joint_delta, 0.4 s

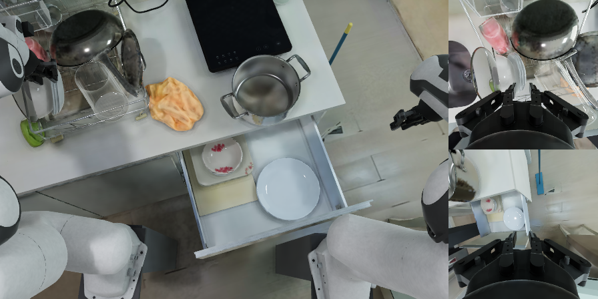R joints -22 -7 -5 -149 15 132 -93, 366 -477 154, -5 25 -97, 17 -95 -25, 30. L joints -6 -15 31 -145 5 140 -35, 430 514 227, 14 -2 -99, 20 -98 5, 32. Camera -25 7 1126, 29 1 -96, 4 -100 0

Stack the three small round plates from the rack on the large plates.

R500500500500500500500501 L500522499520497517480501
